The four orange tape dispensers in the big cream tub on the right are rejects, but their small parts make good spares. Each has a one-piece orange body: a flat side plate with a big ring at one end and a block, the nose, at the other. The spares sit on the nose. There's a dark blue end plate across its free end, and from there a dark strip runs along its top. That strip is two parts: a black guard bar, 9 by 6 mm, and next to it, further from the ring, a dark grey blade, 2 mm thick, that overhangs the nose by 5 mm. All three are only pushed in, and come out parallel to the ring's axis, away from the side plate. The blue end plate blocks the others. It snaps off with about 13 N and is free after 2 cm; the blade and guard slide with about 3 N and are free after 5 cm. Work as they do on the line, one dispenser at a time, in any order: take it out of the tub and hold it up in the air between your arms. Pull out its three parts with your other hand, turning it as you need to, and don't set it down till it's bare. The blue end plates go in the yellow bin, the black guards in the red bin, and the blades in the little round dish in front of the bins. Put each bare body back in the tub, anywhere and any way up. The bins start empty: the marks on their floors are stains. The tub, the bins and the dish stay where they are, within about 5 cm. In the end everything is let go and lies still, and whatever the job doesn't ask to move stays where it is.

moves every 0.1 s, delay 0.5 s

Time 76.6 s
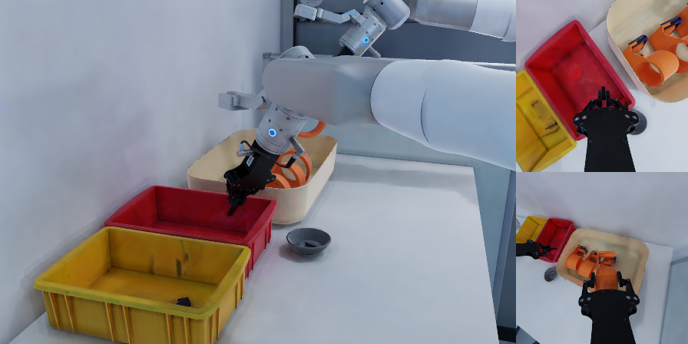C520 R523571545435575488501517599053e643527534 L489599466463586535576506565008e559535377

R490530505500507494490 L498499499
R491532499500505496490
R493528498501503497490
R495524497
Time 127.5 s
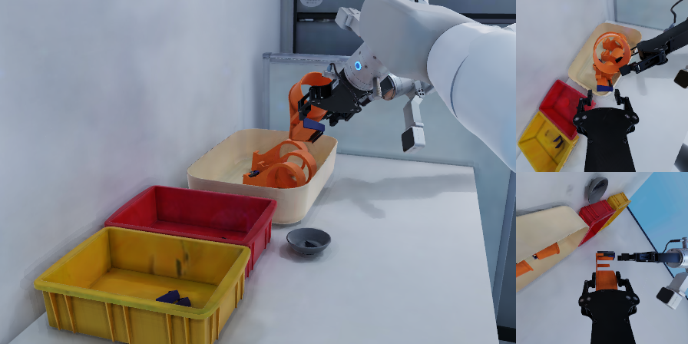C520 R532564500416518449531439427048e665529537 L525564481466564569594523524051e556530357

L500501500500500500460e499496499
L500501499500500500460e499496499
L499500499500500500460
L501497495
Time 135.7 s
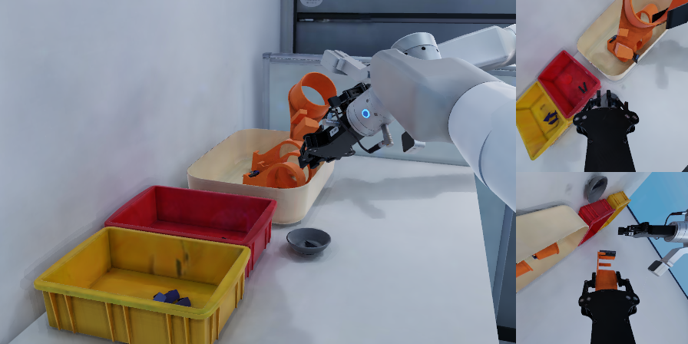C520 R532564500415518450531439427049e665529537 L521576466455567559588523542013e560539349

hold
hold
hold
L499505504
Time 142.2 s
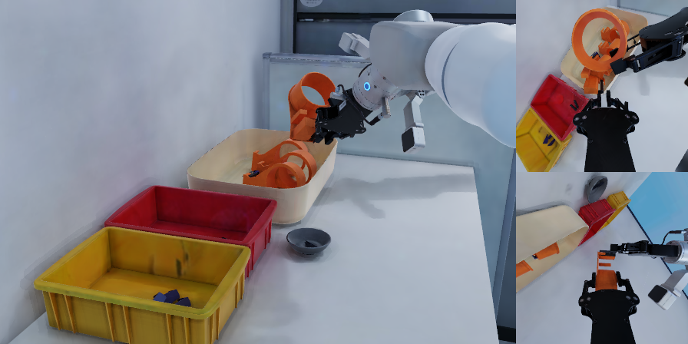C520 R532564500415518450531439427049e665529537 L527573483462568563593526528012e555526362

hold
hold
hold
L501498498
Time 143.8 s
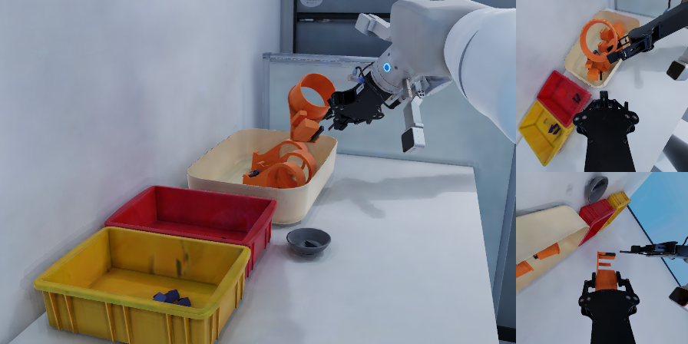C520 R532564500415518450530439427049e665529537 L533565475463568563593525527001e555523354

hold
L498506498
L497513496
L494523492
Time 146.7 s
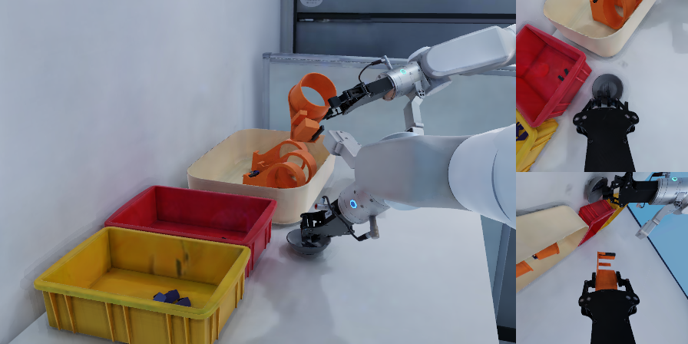C520 R532564500415518450531439427049e665529537 L520608456463567564593523529011e560536340

L504480513493513513500
L504480512493513513500
L505480512493513512508
L505480512493513512508
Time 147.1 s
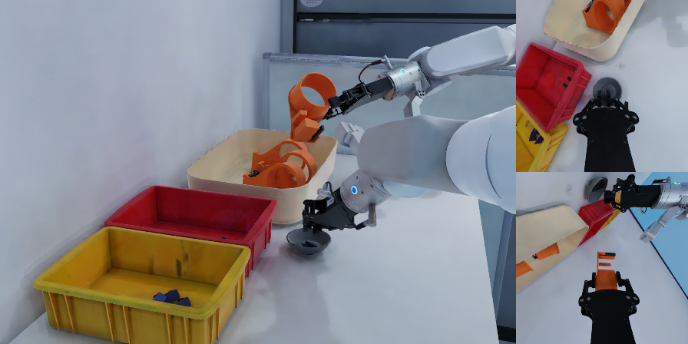C520 R532564500415518450531439427049e665529537 L521604459463567564592534517011e559533342

L505480512493513513505
L504480512492513513500
L504480511492513513500
L504478512493514513500e498480510
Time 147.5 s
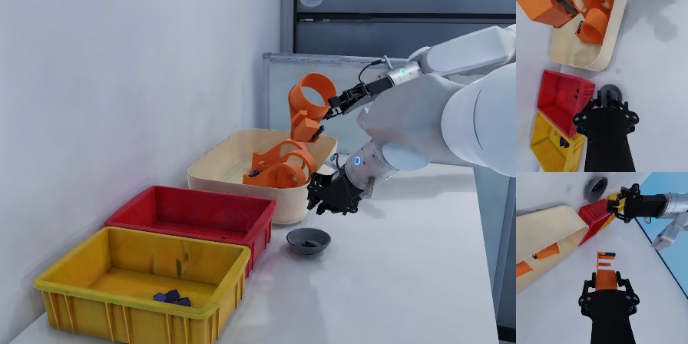C520 R532564500415518450531439427049e665529537 L523595463463567564585553494013e556524346

L505479511493514512500e499480510
L505480512493513512500
L504479512493513513500
L505479512493513513500
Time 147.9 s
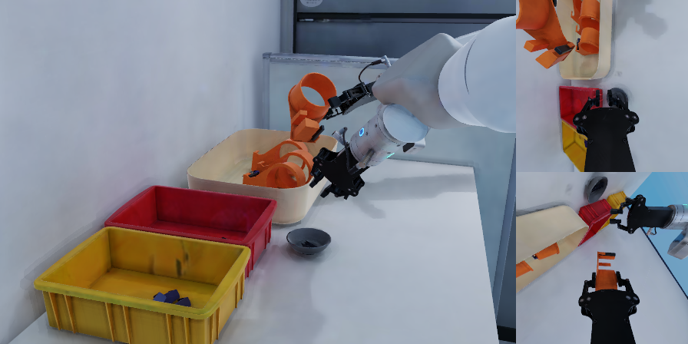C520 R532564500415518450531439427049e665529537 L525588468463568564571565473018e555515350

L504479511493513513500
L505480512493513513500
L504480511493513513500
L504480511493513512500
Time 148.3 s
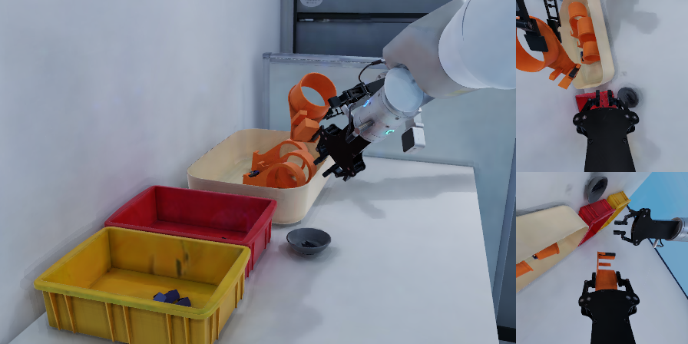C520 R532564500415518450531439427049e665529537 L527580472464568564552572453018e555507355

L502480510493512512500
L502481510493512512500
L502486508495509509500
L501490506497505506500
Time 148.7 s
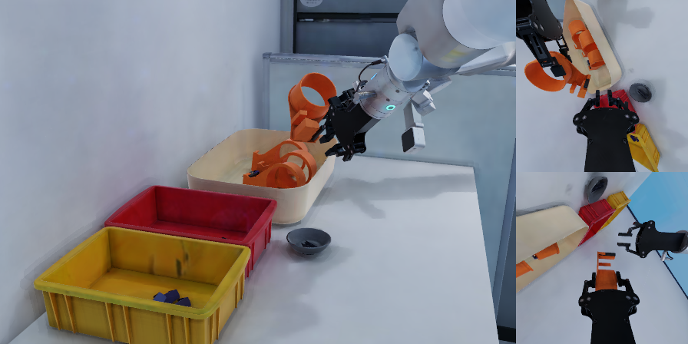C520 R532564500415518450531439427049e665529537 L530573476464568564529573439018e556497360

L500496502498502503500
L500498501
hold
Le499504498
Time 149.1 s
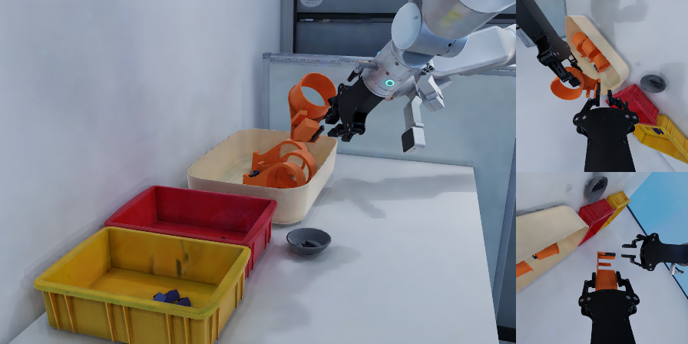C520 R532564500415518450531439427049e665529537 L531567479464568564509571430018e558490363

Le499504498
hold
hold
hold
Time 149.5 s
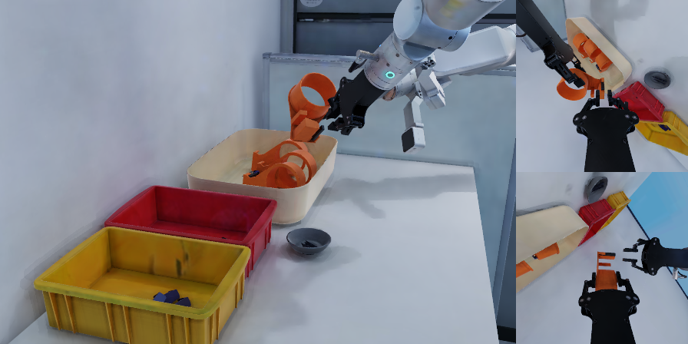C520 R532564500415518450531439427049e665529537 L531565480463568563505569428018e559488365

L497504504
L494508508500500499500
L495511511
L495512512
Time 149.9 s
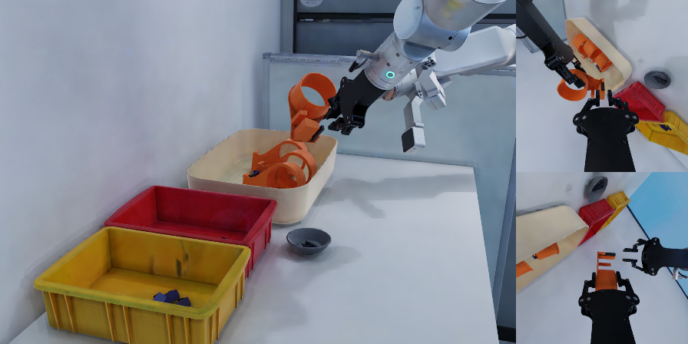C520 R532564500415518450531439427049e665529537 L531565480463568563504569428018e558489365

L496513511
L497512509
L499508505500501500482
L501504502500501500482
L501501501500501500491
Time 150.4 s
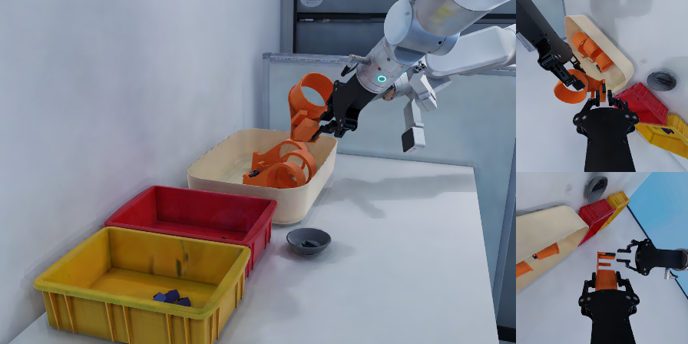C520 R532564500415518450531439427049e665529537 L529567483463568563505569428018e558491368

L501501501500500500492
L501501500500500500492
L501501500499500500492
L504495495
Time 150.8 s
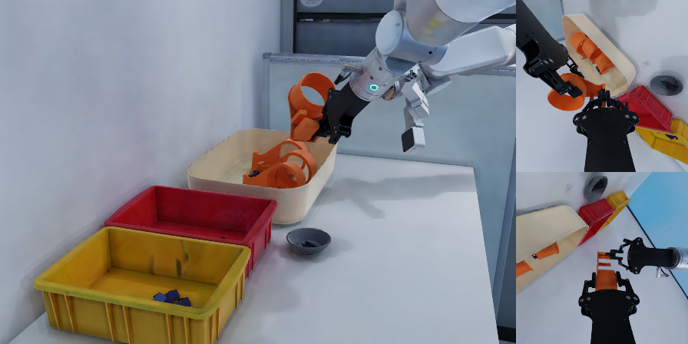C520 R532564500415518450531439427049e665529537 L527571486463568563505570428009e557493371

L507489490
L511481484
R499501502 L513477480
R499501502 L512479483
L509483486
L504489492
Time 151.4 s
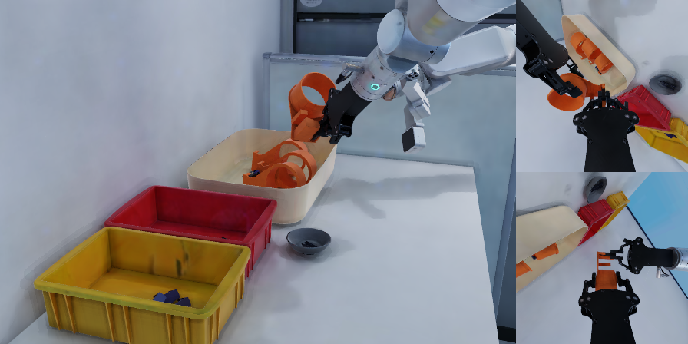C520 R532563499416517449531439427049e665529537 L528569484463569563505569428008e558492369

R501499498 L500495497
Le499503497
hold
hold
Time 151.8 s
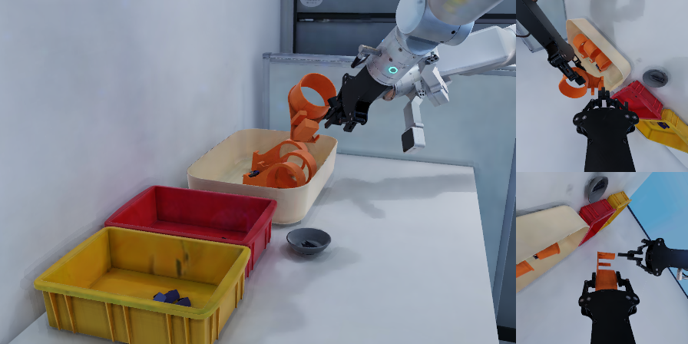C520 R532564500415518450530439427049e665529537 L533562478464569563505569428008e559487362

hold
hold
hold
hold
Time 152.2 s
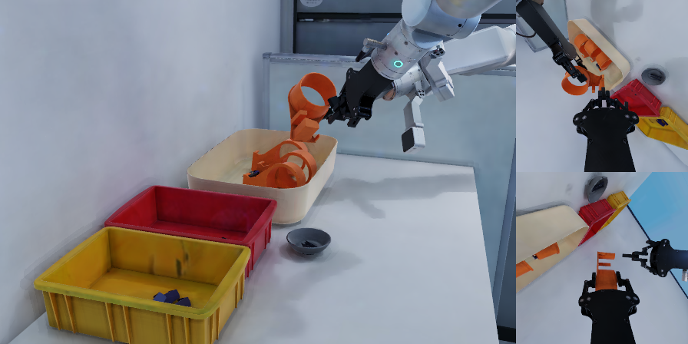C520 R532564500415518450531439427049e665529537 L533561477464569563505569428008e559487360

hold
L498501498502498498492
L496502497503497497492
R500501500487502492490 L492507493505492495492
R500501500475505484490 L489509490508488493492
R499500501466508478490 L488513488509487491492
R499499500460508475490 L488513487509487491492
R500500498458508475490 L487513488509486491492
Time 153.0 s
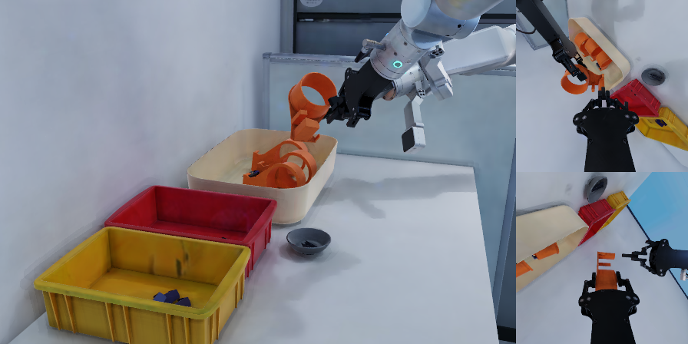C520 R532564500415518450531439427049e666529537 L532561476463568564508570429008e558489358

R499501500458509475490 L487513489509486490492
R500502499458508474490 L487514490510486490492
R500501499458508474490 L485514491510486491492
R500500498459508475490 L485515492509486491492
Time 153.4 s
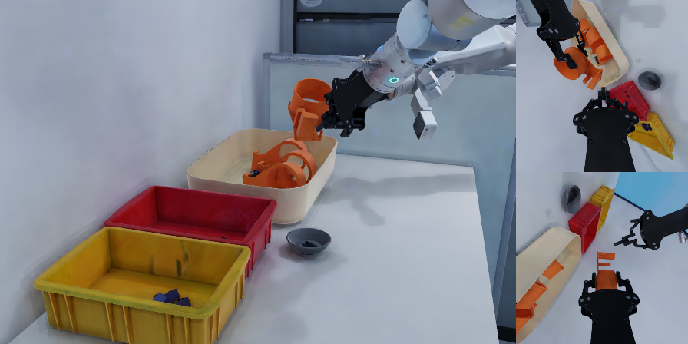C520 R532564500416518450500406465049e666530537 L526564472459564564528576442008e557496354

R500500498459508475490 L485514493509486491492
R500500497458508474490 L484514495509486491492
R500500498458508474490e502509497 L483515496509485490492
R500499497458508475490e502510497 L483515498510485490492e501532500
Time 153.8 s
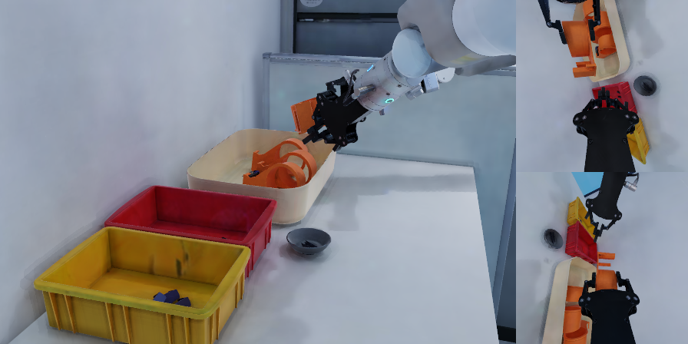C520 R532564500415518450467408523049e666531536 L521568468454561564546578458008e555504350

R500499497458509475490 L484515499510486491492e502533502
R500500497464507478490 L484517500509486491492
R500499497469506482490 L484516502509486490492
R496501499484504488490 L484515503510486490492
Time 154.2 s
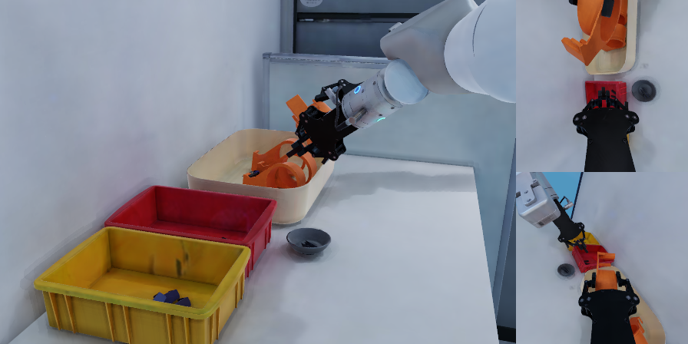C520 R532564501416519450446467578049e666532536 L514574466448559562564574483008e555515348

R493503499498502494490 L484515502509486491492
R484502500503504492490 L484517502509486491492
R478506500505506487490 L484516503510486491492
R474504497505506486490 L484516503510486491492
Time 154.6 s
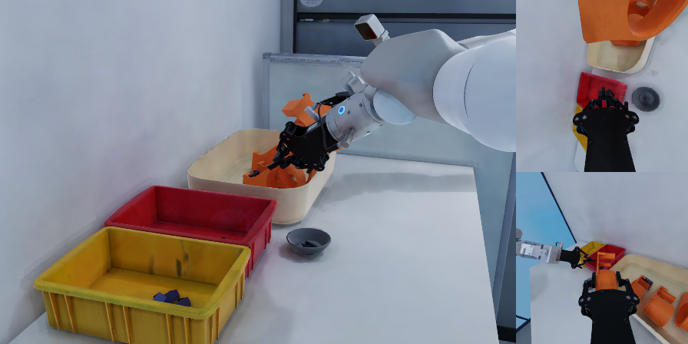C520 R532564500415518450455525586049e666534535 L507578465444558559574568504008e556525349

R473504497505506486490 L485515503509486491492
R472504498505506486490 L485515503509486491492
R472504498505507486490 L484515503510486491492
R471505497506507486490 L485516501510486490492
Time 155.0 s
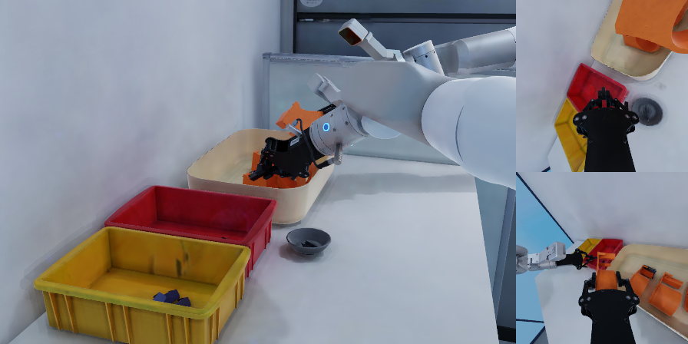C520 R527568501416533456468536588049e661535535 L499584466439557554578554532008e558536353

R471505496506507486490 L485517499510486490492
R471505496506507486490e451501478 L485516499510485491492
R471505496506508486490e450497474 L486517498509485491492e511518518
R470505495505509487490 L487518499510486491492
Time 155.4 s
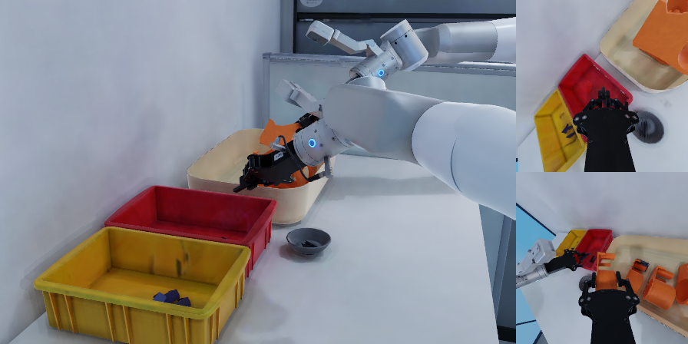C520 R518573502423556469487534593048e648536532 L492590467435559549575538554008e560544359

R470506496506508487490 L487519498510486491492
R474513496506507488490 L486519497508487491492
R477518495505506490490 L485518497508488492492
R485526495503504493490e473488473 L486516497505492496492
